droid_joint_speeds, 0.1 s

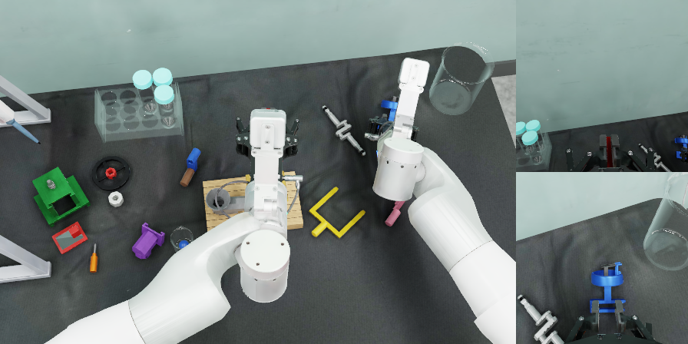R joints 44 18 -46 -59 71 26 -49, 669 -243 49, 71 -23 -67, -32 -95 0, 20. L joints -48 22 66 -102 -67 16 64, 576 2 261, 97 -13 -21, -13 -99 -1, 6. Camera 86 69 1083, 44 -5 -90, -11 -99 0

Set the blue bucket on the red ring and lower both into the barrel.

[0.07, -0.06, -0.03, 0.20, -0.03, -0.03, 0.09, 0.72, 0.00, 0.00, 0.00, 0.00, 0.00, 0.00, 0.00, 1.00]
